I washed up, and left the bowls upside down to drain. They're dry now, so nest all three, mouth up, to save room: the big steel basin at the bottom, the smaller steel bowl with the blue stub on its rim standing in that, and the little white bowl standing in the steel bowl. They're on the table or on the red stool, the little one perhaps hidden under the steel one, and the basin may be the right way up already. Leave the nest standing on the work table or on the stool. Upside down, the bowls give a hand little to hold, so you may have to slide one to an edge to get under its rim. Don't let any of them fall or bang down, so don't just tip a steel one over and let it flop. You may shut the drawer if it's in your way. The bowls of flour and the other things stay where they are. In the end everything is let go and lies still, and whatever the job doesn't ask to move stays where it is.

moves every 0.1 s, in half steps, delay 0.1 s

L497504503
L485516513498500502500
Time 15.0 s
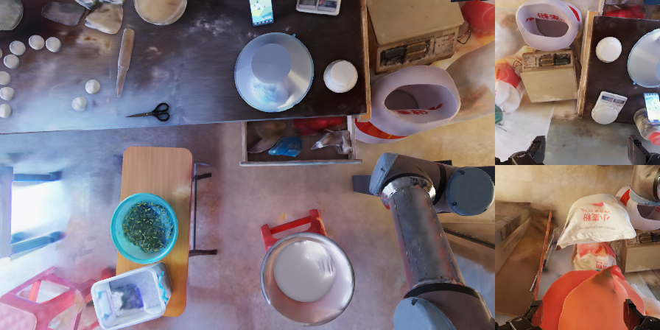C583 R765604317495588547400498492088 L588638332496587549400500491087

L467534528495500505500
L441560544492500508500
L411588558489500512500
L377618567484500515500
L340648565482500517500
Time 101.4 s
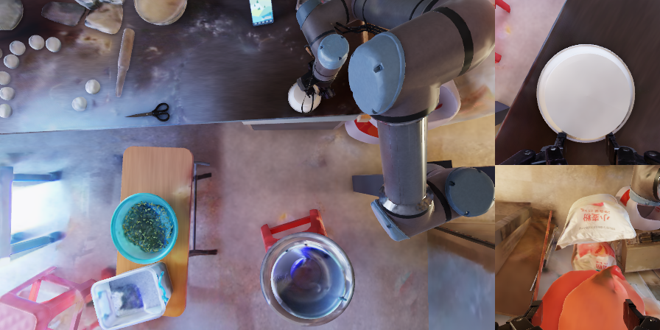C583 R765604317495588547400498492087 L534769329500600500452500588045

L456500478
L456500478
L456500476
L458500478
L458500478
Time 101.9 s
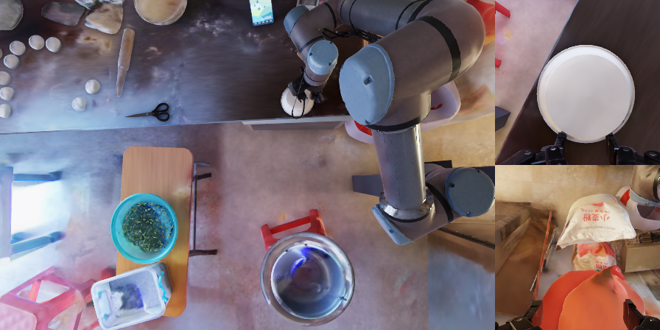C583 R765604317495588547400498492087 L527769325500600500452500588045

L458500478
L456500478
L456500478
L458500478
L462500479
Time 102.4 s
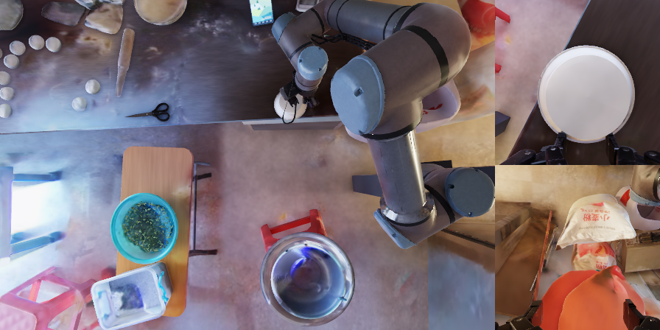C583 R765604317495588547400498492087 L521769322500600500452500588045

L463500482
L467500483
L470500485
L474500488
L478500489
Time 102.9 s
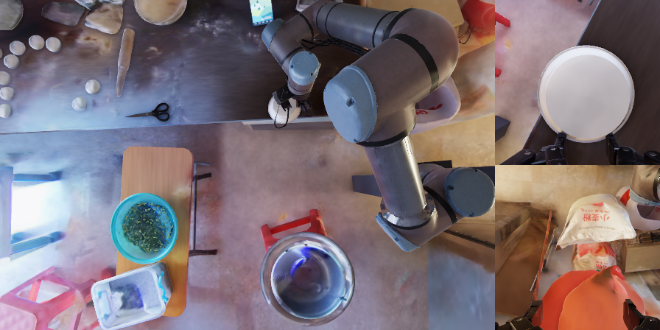C583 R765604317495588547400498492087 L515769319500600500452500588045

L480502489
L482502490
L481502492
L483502492
L485500493
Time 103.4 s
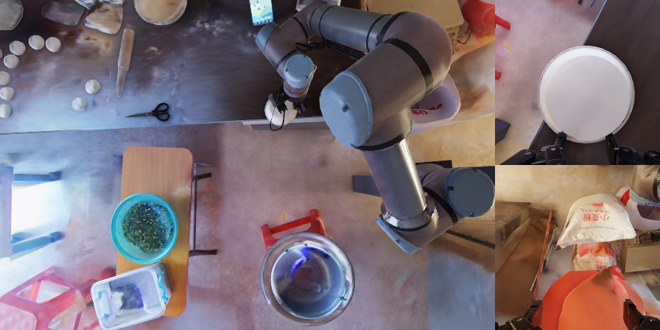C583 R765604317495588547400498492087 L512769317500600500452500588045

L487500495
L487500495
L489502495
L489502495
L491502496
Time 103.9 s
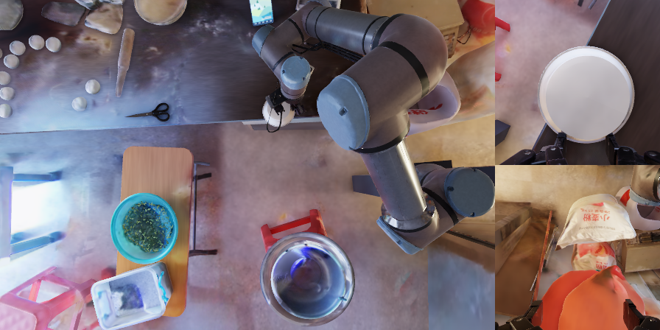C583 R765604317495588547400498492087 L510768316500600500452500588045

L493502496
L493500496
L492500498
L492500498
L492502498
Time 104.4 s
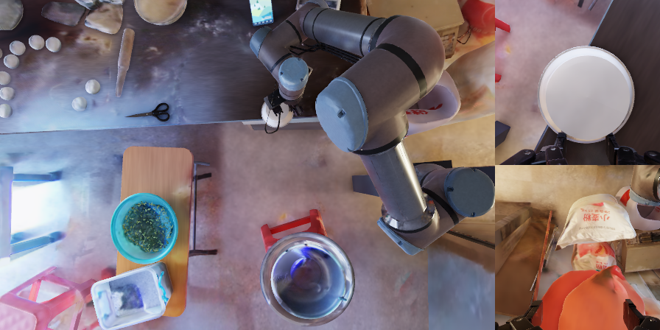C583 R765604317495588547400498492087 L508768316500600500452500588045

L492502498
L493502496
L493502496
L493500496
L494500499
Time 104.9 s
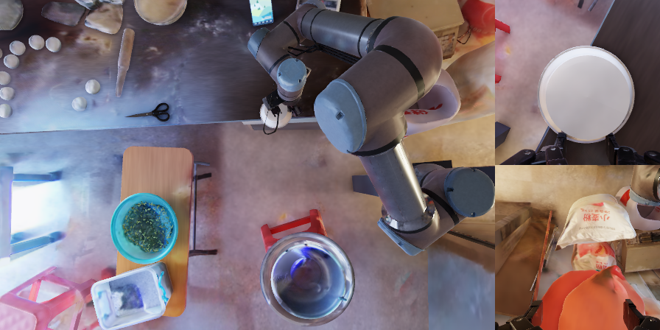C583 R765604317495588547400498492087 L507769315500600500452500588045

hold
hold
hold
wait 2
L500490500502498500480
L502478500504494499480
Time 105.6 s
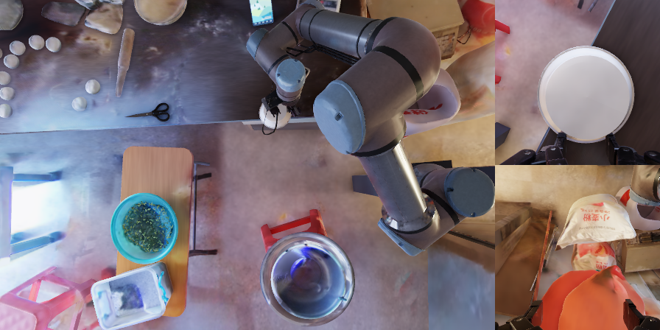C583 R765604317495588547400498492087 L507768315500600500453500588045

L502466498506492499480
L502454498509490498490
L502450498509488498490
L500458498509490498500
L499464496517480498500
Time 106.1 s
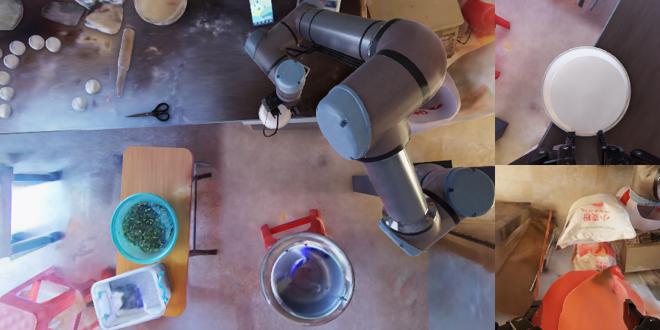C583 R765604317495588547400498492087 L507764315501600503449498586025

L497470493526470495500
L493474492534462493500
L492476490541454492500
L492476490543452491500
L490478488545450491500
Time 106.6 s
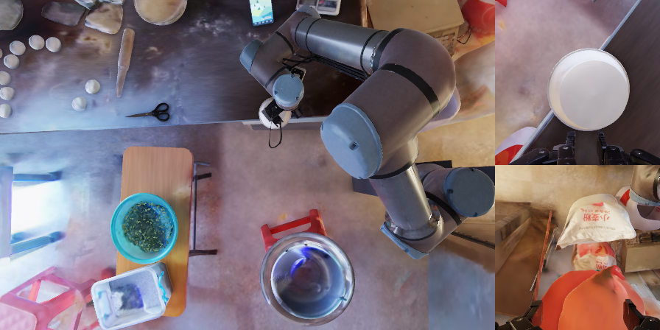C583 R765604317495588547400498492087 L506760314502599517436489576025

L490478488545450489500
L488478487545448489500
L489480485546448487500
L487480485544448487500
L487480483544450487500
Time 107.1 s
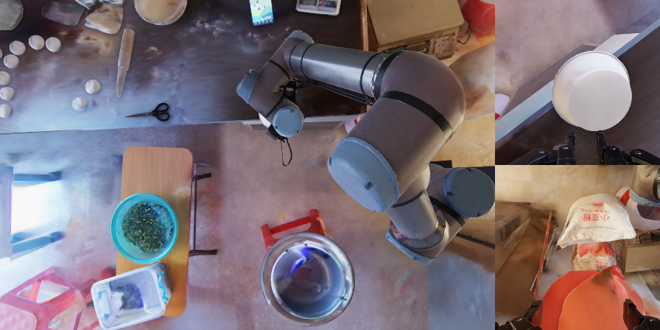C583 R765604317495588547400498492087 L505757312500592539418478552025

L487482483544450487500
L486482481544450485500
L486482479546450486500
L487482477547450484500
L485482474547450484500
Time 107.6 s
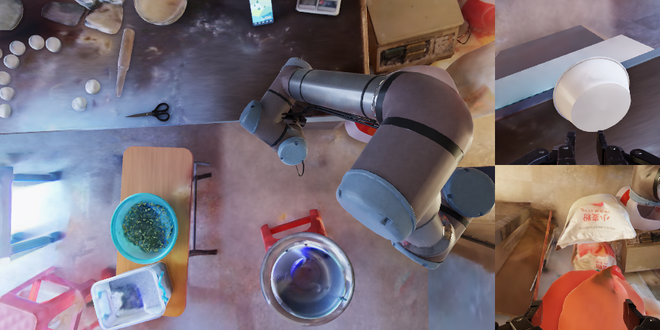C583 R765604317495588547400498492087 L503756309494582557407475526025

L486484472547452482500
L486484472547452482500
L486486470547454480500
L486486468547454480500
L487486466548456478500
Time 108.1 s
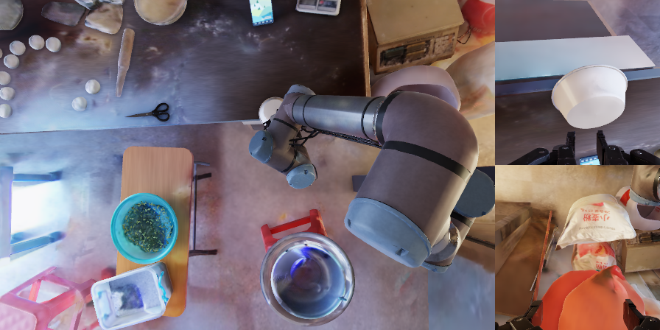C583 R765604317495588547400498492087 L501754305483566574402483493025

L485486466548458478500
L485488464550458476500
L483490464550460476500
L483492464553462475500
L483496464553464473500
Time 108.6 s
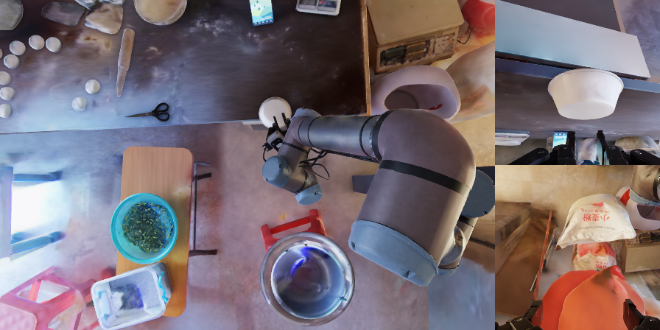C583 R765604317495588547400498492087 L498752301473550582405498470025

L483498464553468473500
L483500464555470471500
L482504461555474471500
L482508461558476470500
L482512461558480470500
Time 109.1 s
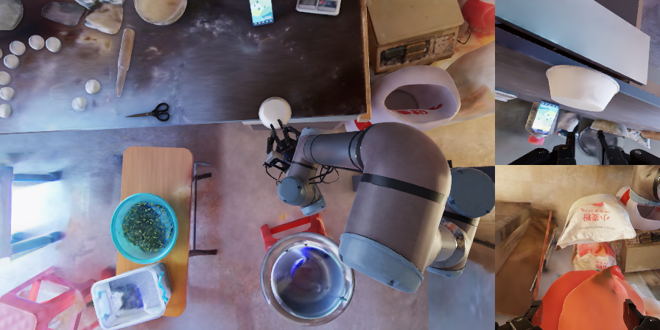C583 R765604317495588547400498492087 L495752295462528588414524456025

L483516464558484468500
L488514471544488475500
L489518473542492476500
L491522474542494476500
L493522478537496479500
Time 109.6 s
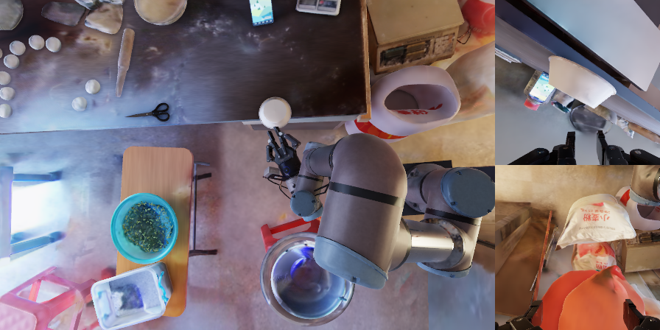C583 R765604317495588547400498492087 L492754290458510590423548458025

L493528478538498478500
L495532478538500478500
L494532480538500478500
L496536483538500478500
L497538485538502476500
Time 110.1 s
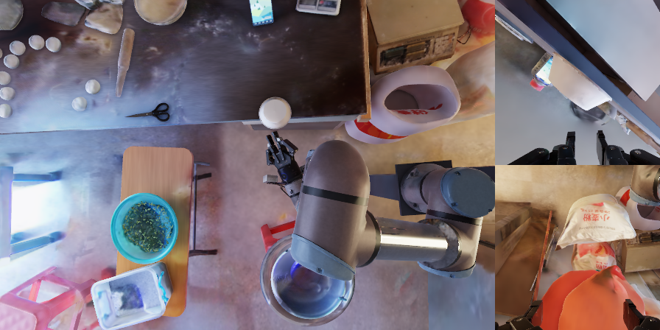C583 R765604317495588547400498492087 L491759286457496590430564469025

L499540485538502476500
L500542490540502476500
L500544492542502476500
L501540494540502478500
L504540499544504477500
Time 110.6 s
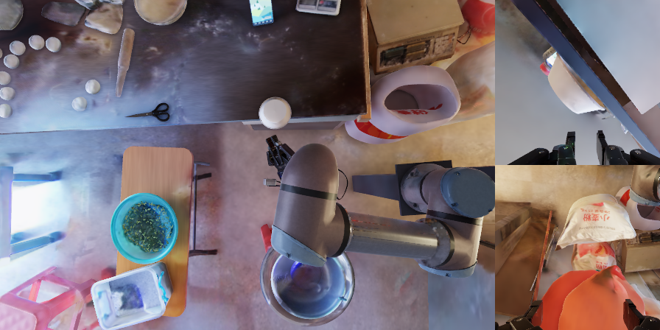C583 R765604317495588547400498492087 L490764285456485589438576482025

L505540503546504475500
L505534505540504478500
L507532508544504477500
L508532510548504476500
L510530512555506475500
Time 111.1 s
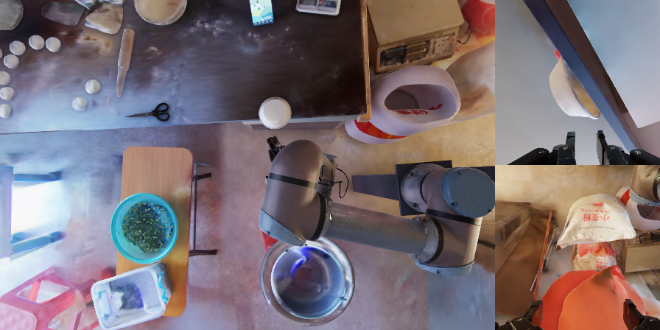C583 R765604317495588547400498492087 L491771285454470584448586503025

L512528513559506474500
L515524514563508475500
L519520514563510475500
L516514510549510480500
L518512510547512482500
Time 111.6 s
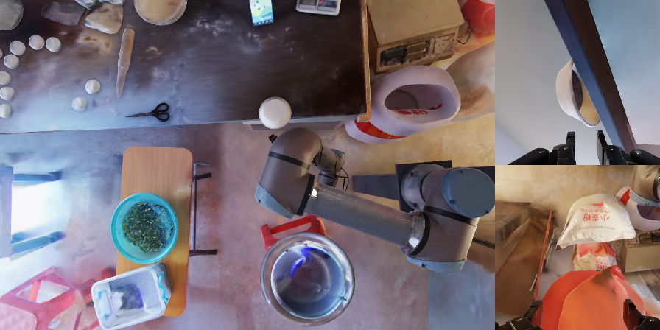C583 R765604317495588547400498492087 L492775287452452573460587530025

L519510508547512484500
L517508508540512486500
L519506508539512488500
L519504508537514490500
L519502508537514490500
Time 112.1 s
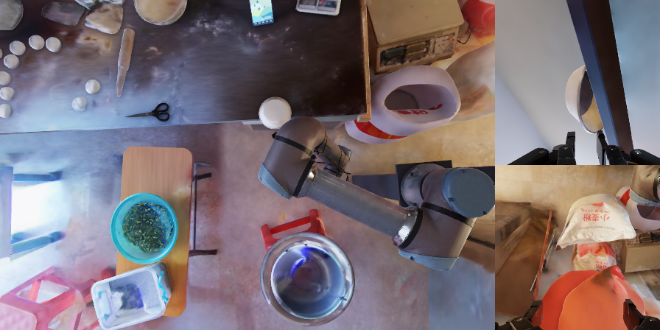C583 R765604317495588547400498492087 L494777288451442565469581549025

L515502507530512492500
L515500507528512494500
L513500507526512493500
L513500507524512495500
L513500507522512495500
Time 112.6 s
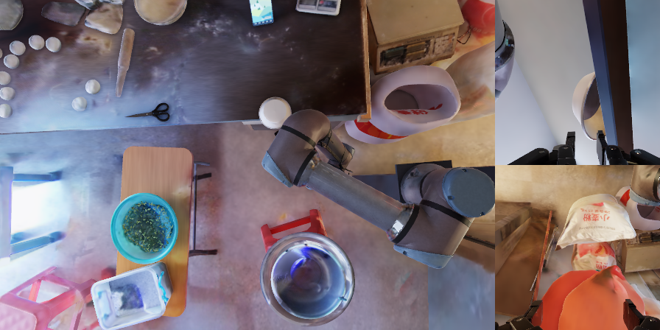C583 R765604317495588547400498492087 L497777289452433557476572565025

L513498507521510496500
L511498506519510496500
L509498504515508497500
L507498504513508497500
L507498504511506498500
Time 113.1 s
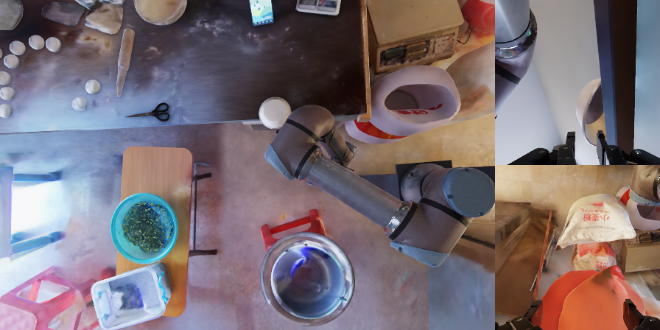C583 R765604317495588547400498492087 L499777290454428552481565573025

L507498504511506498500
L507498504511506498500
L507498506511508498500
L509498506511508498500
L509498506511508498500
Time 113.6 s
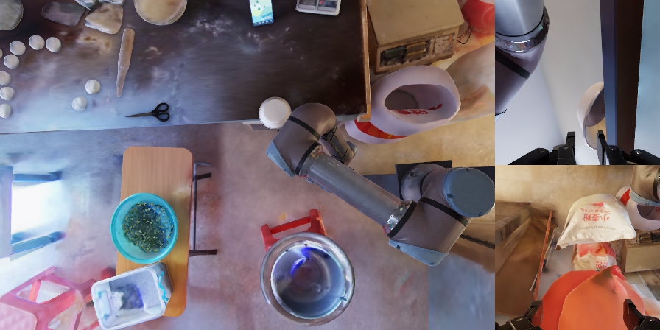C583 R765604317495588547400498492087 L499777290454426550484562577025

L509496504513508499500
L507496504513508499500
L507496504513508499500
L507498504511506498500
L505498503508504500500
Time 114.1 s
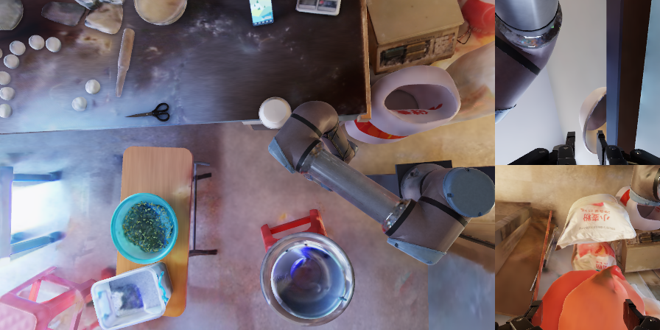C583 R765604317495588547400498492087 L501777291456424547488557581025

L503498503
L503498503
hold
hold
hold
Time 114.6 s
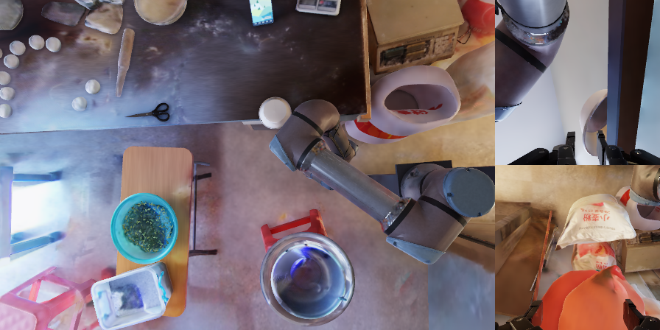C583 R765604317495588547400498492087 L501777291456422546489555583025

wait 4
L486480509
L461444528
L448424540
L453430535
L466450523
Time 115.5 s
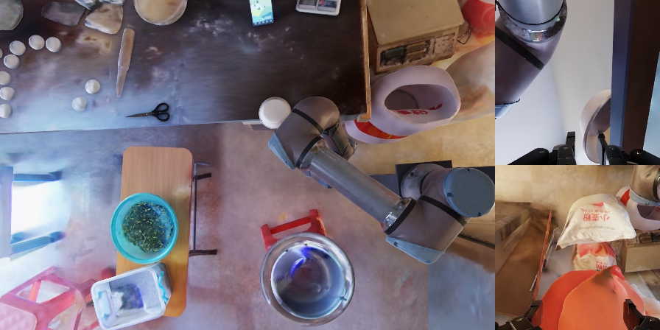C583 R765604317495588547400498492087 L499774293456422545489555583025

L481470514
L490484506
L495492503
L496496501
L498498502
